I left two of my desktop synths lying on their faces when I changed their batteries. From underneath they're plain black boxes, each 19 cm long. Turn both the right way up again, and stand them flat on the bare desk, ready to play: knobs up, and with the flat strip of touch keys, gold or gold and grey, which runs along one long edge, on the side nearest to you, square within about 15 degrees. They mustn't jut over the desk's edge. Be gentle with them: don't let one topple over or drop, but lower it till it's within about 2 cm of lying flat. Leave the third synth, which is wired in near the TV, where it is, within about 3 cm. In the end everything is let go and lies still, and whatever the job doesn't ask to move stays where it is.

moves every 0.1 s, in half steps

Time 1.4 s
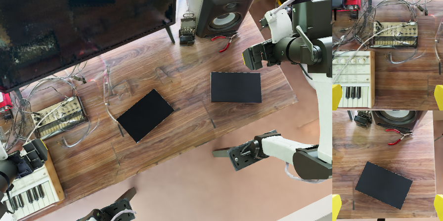C579 R569669330481588543592501539094 L405666256480587545591500542094

L525516513499500490469
L551530528501498479469
L586554547500496465485
L607566559503492455500
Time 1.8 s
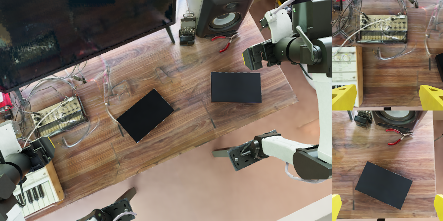C579 R569669330481588543592501539094 L413673260490590542591491540063

L617576565506488447500
L621580562503486444500
L621584558502486441500
L620588557502486438500
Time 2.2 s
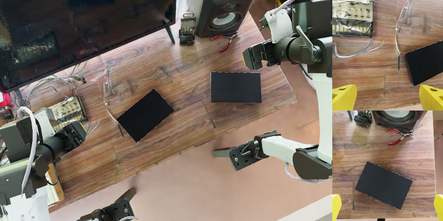C579 R569669330481588543592501539094 L431688271511589544585468542063

L614600551498486436500
L612608546496488437500
L603620538492490435500
L597626532492492435500
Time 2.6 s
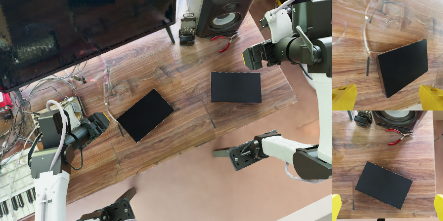C579 R569669330481588543592501539094 L446708281533581548570445545063

L578610518490494443500
L564592505488496449500
L542548499493498465500
L528518496494500478500
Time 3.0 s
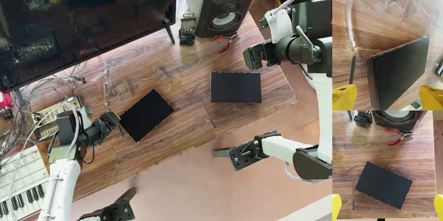C579 R569669330481588543592501539094 L454723282548575546556434550063

L519498500498502487500
L514496504502502492500
L511498504501502494500
L512498503
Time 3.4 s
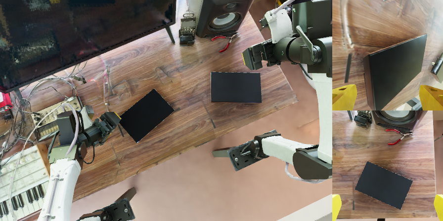C579 R569669330481588543592501539094 L455722283550573546553432550063

L509500501
L506500501
hold
hold
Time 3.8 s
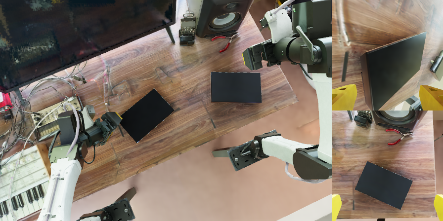C579 R569669330481588543592501539094 L456722283551573545553431550063

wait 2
L502520504502502501500
L502542508502504501500
L504564500
L506572494495504501500
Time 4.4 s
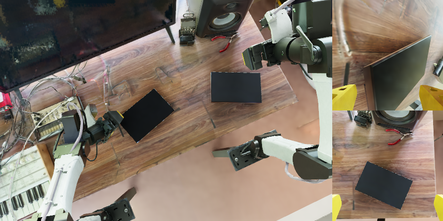C579 R569669330481588543592501539094 L456729285552572546553430548063

L508564495
L507558500
L511544504
L515532506
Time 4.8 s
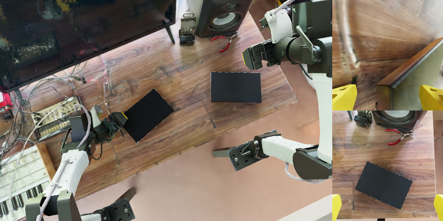C579 R569669330481588543592501539094 L458737286553572545554430547063

L521518512
L523510520
L522508525496494502500
L522508529495494504500
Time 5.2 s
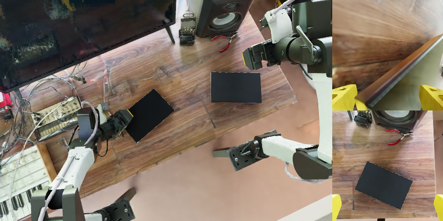C579 R569669330481588543592501539094 L464738288555571545554429546063

L514508524495494504500
L507506520495494504500
L496506514497494505500
L494506510497494505500
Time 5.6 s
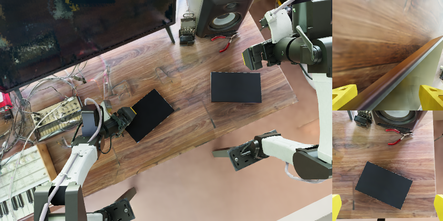C579 R569669330481589543592501539094 L466738290555571544553430547062

L494506510497496505500
L494506510499496506500
L495506509499496506500
L493506508499496506500
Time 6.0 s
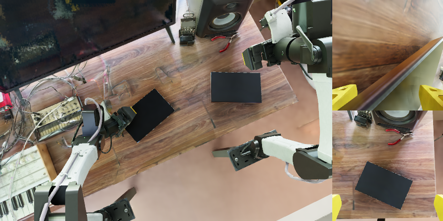C579 R569669330481589543592501539094 L466738291554571545553430548062

L493506508
L495504504
L495504501
L496504500
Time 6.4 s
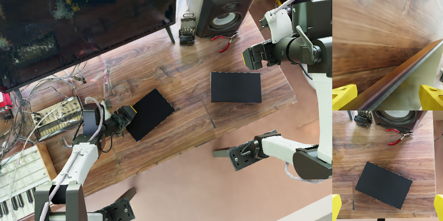C579 R569669330481589543592501539094 L466738292553572545553430548062

L496504500
L496504500
L496504500
L496504500
L496504500
L496504500
L496504500
L496504500
L496504500
L493502500
L489502503
L490502506
L490502508
L493502508
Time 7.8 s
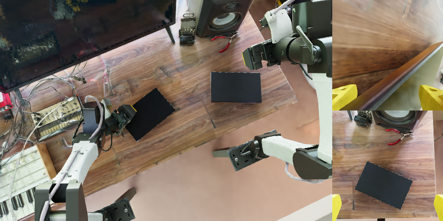C579 R569669330481589543592501539094 L465738293552573544554431549062

L497504505
L496502502
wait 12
L494502494
L489502491
L487502495
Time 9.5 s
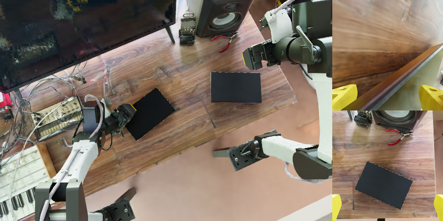C579 R569669330481589543592501539094 L465738293552573545554431549062

L485502498
L489502503
L492502505
L495502504
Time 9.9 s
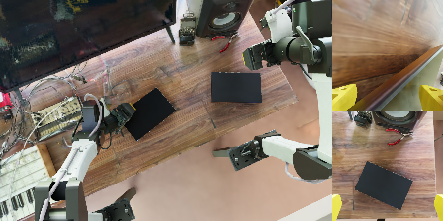C579 R569669330481589543592501539094 L465738294552573545554431549062

L498502503
hold
hold
hold
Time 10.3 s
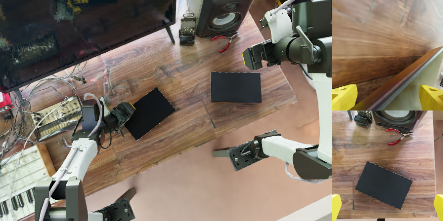C579 R569669330481589543592501539094 L464738295552573545554431549062

hold
hold
hold
L499502497
L499502497
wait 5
L498498496500508496491
L496494495501512494491
L499478497509512489482
L504464498514510485482
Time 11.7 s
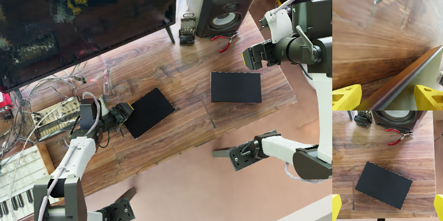C579 R569669330481589543592501539094 L463738295555571544553430547051

L509456496516508481482
L512450495518506481482
L515446495519504479482
L518446490517504475482
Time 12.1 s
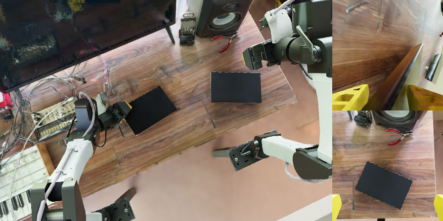C579 R569669330481589543592501539094 L464732298561562550549421538036

L519446488514504473482
L519446488514504473482
L517450487512504477482
L517452487509504477482
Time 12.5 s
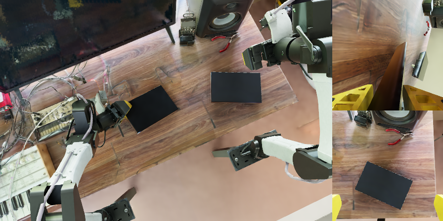C579 R569669330481589543592501539094 L466727299565553554542415533028

L513454487507504481482
L511454486506504485483
L509450485507504488491
L509444485509506489491
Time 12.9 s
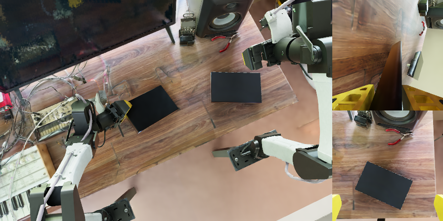C579 R569669330481589543592501539094 L466725299566551555538414534026

L508442486508506491491
L507440488508506491490
L508444491511506490490
L508448495511506490490
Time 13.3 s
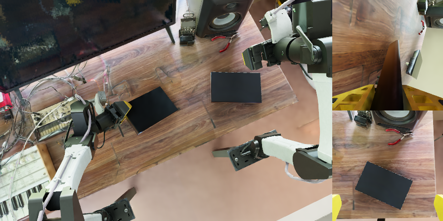C579 R569669330481589543592501539094 L466724298566552554538414535025

L508450495511506490490
L508450495511506490490
L508450495512506491490
L508450495512506491490
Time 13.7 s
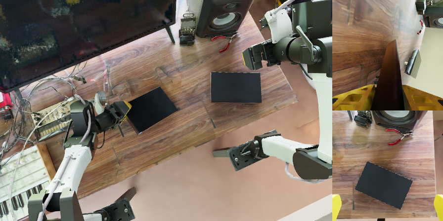C579 R569669330481589543592501539094 L466722298567551555538414534024

L508458495510506492490
L506468494507506492490
L508474495507506492490
L512476495507506492490
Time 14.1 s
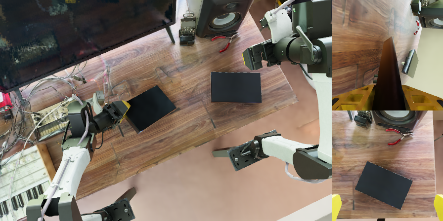C579 R569669330481589543592501539094 L466720297567549556537413532024

L512482495504506493490
L508490498502504497490
L505496499
hold
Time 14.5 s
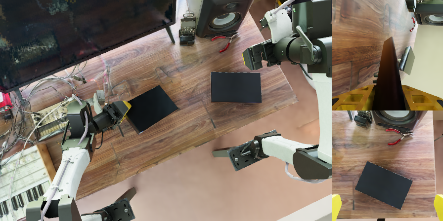C579 R569669330481589543592501539094 L467718297569547555536412531024

hold
hold
L513474498516514516490
L524450495532526533490
L535418495552540554490
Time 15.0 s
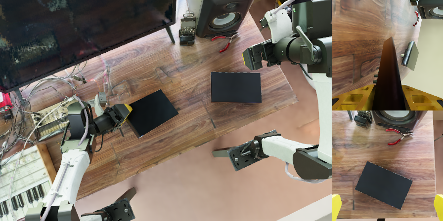C579 R569669330481589543592501539094 L469716293570551551543414527024

L545394506571552568490
L550386506584562578490
L549392504587566584490
L551410496589570590490
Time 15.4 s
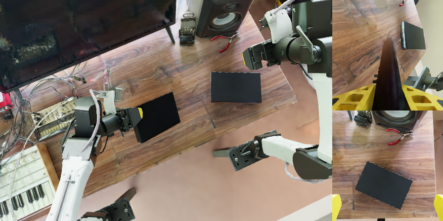C579 R569669330481589543592501539094 L479699290568557546570432481024

L551420493592574592490
L551438488598578593490
L548454486604580592490
L542476481607580587490
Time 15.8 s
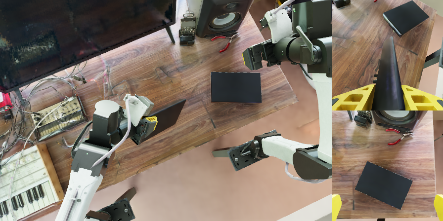C579 R569669330481589543592501539094 L491691284564562545568481429024

L538494476610578581490
L531526472612578573490
L527558467610576570490
L519584467607574566490
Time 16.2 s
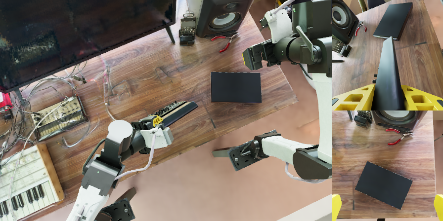C579 R569669330481589543592501539094 L499693277569552551530543415024

L517594468606572560490
L513598470602570556490
L516600470598572551490
L517604475584568547490
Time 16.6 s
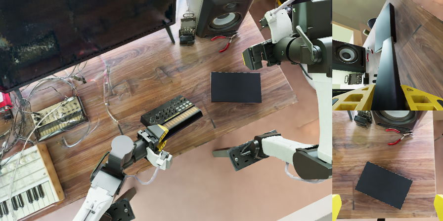C579 R569669330481589543592501539094 L502706272577540549492583445024

L513616478571562545490
L507606483555550537490
L501588491544540531490
L496562500532526521490
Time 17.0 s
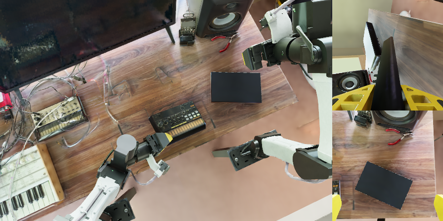C579 R569669330481589543592501539094 L504721268584541537469591472024

L494544506523516516490
L494530506514508511490
L493524508510502511490
L492520509508500510490
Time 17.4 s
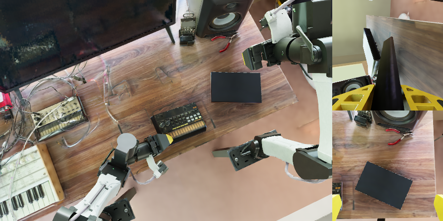C579 R569669330481589543592501539094 L504723267585540534465591478024

L492520509507498509490
L491520511507498509490
L491520511507498509490
L492518509505498508490
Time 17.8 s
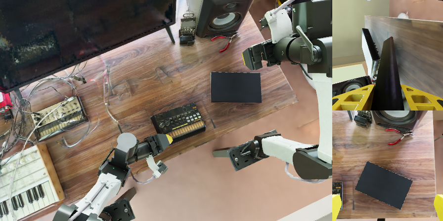C579 R569669330481589543592501539094 L504724268585541534464591480024

L495512509504498505490
L496508507
L496506507
L495504504
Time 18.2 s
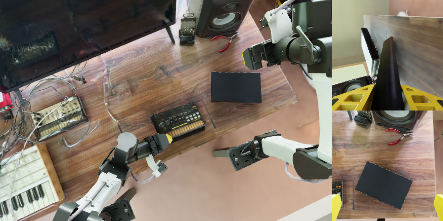C579 R569669330481589543592501539094 L504725268584541535462591483024

L498504503
L498504503
hold
hold
R500500500500500500471 L501500503498498503540
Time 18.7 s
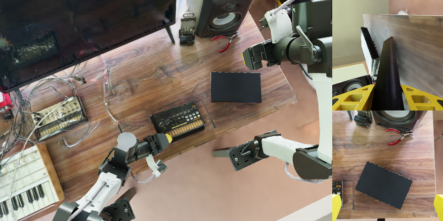C579 R569669330481589543592501539087 L503725269584542535462591483032

R500500500500500500471 L503498502496498507540
R500500500500500500486 L507504504494498515540
L513500505496502519530
L515506509498500522520
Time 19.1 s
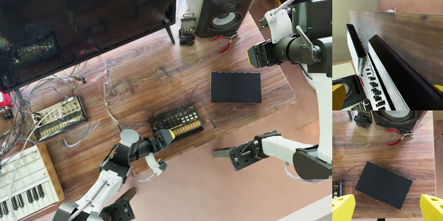C579 R569669330481589543592501539066 L502729269578553534454585474089

L517512510497496524506
L514520508497494524500
L510528511497494521500
R513518501493502508500 L505526508492492525500
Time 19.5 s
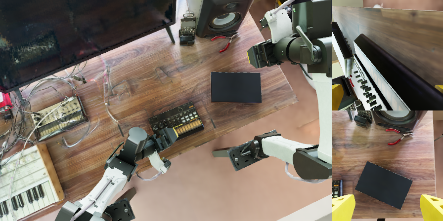C579 R569669330481589542592501539066 L503733270570563534445578470092

R528536503486504515500 L504522505487490530500
R542566504476506525500 L497518501485488533500
R545584506471504534500 L493514500485488533500
R541594506469502540500 L485512498484486530500
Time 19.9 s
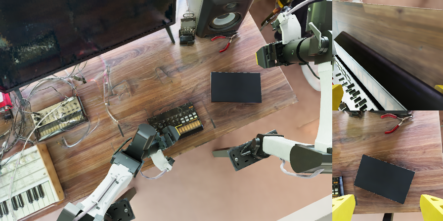C579 R579680330474592531594517529066 L502736270556577531434564461092

R534596506469502544500 L480512495485486529500
R526594506472500546500 L477506491488488521500
R524594507475502546500 L477500488490490517500
R521596508475502546500 L479476488494494510500
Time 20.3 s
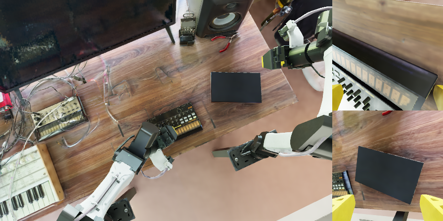C579 R587698330456589514589541517066 L498737269545585528429553453092

R518596506475504546500 L482454487497496505500
R515598506475506546500 L491414495
R511600504476508544500 L499386502
R506584506479506539500 L500372504508500495500
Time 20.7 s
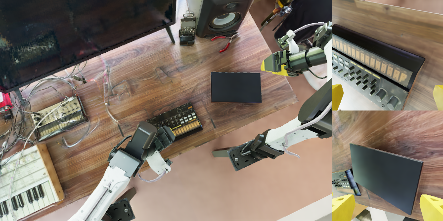C579 R591716330438579502579562502066 L496725267542587526428550451092

R502568504483506532500 L501372503509502493500
R497536505495504520500 L497392501507502492500
R495512504502502513500 L498410496507504492500
R495498504504502509500 L500446493504504493500
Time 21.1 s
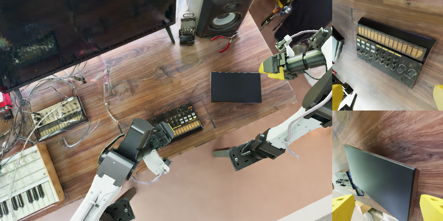C579 R591723331432573498573568497066 L495709268544585530430553453092

R495498504505502508500 L503470490501506494500
R496498502503502507500 L504484489498504496500
R496500502501502505500 L504488489
L504488489
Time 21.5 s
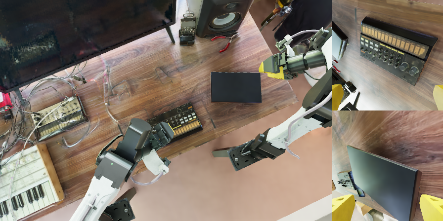C579 R591722331431572500572569498066 L494708268545584530430554454092

L504488489
L505488491
L505490496
L504494498
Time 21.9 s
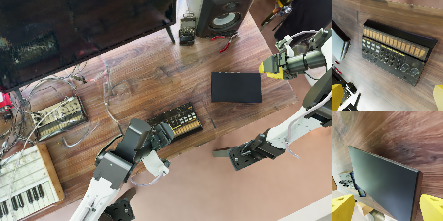C579 R590723331430571500571570498066 L495706267546584529430555454092

L502498497
hold
hold
hold
R505520499500488500500 L476490516495480497500
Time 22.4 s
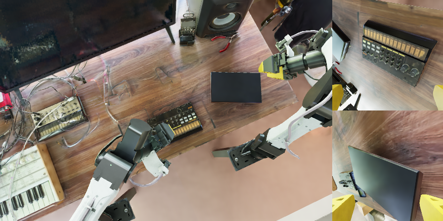C579 R590723331429571500571570498066 L495706267546584529430554453092

R508538498500478500500 L451478531488458493500
R507556500501480498500 L411460552480424486500
R507558504505486496500 L385450560475400480500
R500554504506490494500 L361442557473380475500
